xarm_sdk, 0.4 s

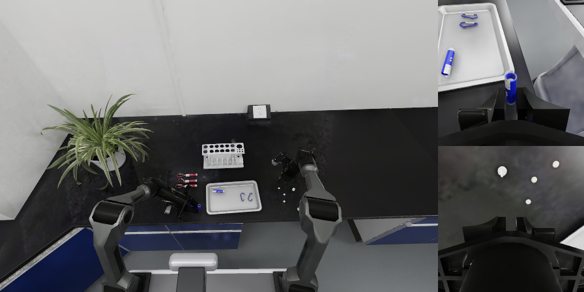R 431 -356 74, 18 8 -98, -63 77 -5, 14. L 296 71 45, -16 -74 -65, -98 17 5, 12. Camera -56 -58 921, 63 2 -77, 0 -100 -3
right.set_servo_cartesian([431.1, -356.2, 74.4, -177.0, 10.9, -140.1])
right.set_gripper_position(140)
left.set_servo_cartesian([295.9, 71.1, 45.0, 175.5, -49.2, -96.3])
left.set_gripper_position(120)

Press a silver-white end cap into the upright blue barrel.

right.set_servo_cartesian([420.0, -394.2, 67.9, -175.4, 9.7, -136.5])
right.set_gripper_position(149)
left.set_servo_cartesian([295.9, 71.1, 45.0, 175.4, -49.3, -96.3])
left.set_gripper_position(0)
